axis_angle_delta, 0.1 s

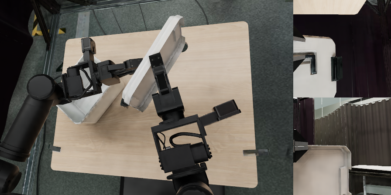R 323 -92 373, 95 31 5, 3 8 -100, 1. L 370 -6 233, 27 -96 -8, -6 -10 99, 23. Camera 150 -199 811, 20 27 -94, 6 -96 -26

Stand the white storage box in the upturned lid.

right position: 0.0 0.1 0.1; rotation: -0.45 -0.75 0.48 0.2; gripper: 0.0
left position: 0.4 1.0 0.2; rotation: -0.75 0.04 -0.66 0.2; gripper: 2.4
